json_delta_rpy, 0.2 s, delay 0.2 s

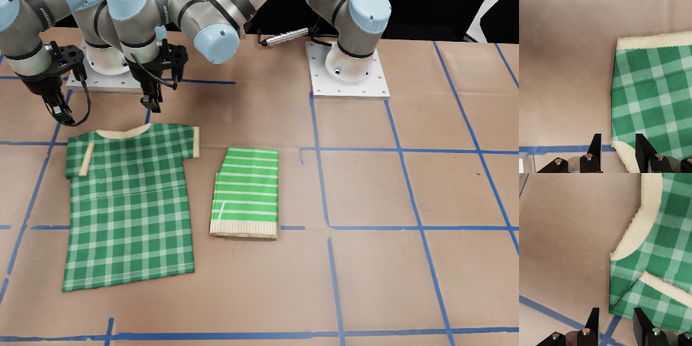R 286 -418 90, -1 0 -100, 90 44 0, 32. L 239 -201 89, 0 0 -100, 100 -3 0, 32. Camera 860 6 810, -50 7 -86, 3 100 7

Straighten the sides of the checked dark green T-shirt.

{"right": {"position": {"x": 0.2, "y": -0.7, "z": 6.0}}, "left": {"position": {"x": 0.0, "y": 0.6, "z": 6.1}}}
